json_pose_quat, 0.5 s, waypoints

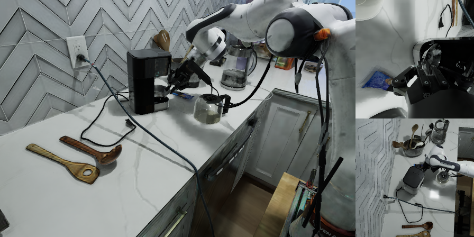R 719 -141 73, 36 53 -77, 43 64 64, 24. Camera 139 532 468, 52 -67 -53, -77 -64 6
{"arm": {"position": [0.719, -0.141, 0.073], "rotation": [0.100, 0.272, 0.900, 0.325], "gripper": 0.024}}

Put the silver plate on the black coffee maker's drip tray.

{"arm": {"position": [0.716, -0.140, 0.073], "rotation": [0.095, 0.270, 0.902, 0.324], "gripper": 0.030}}
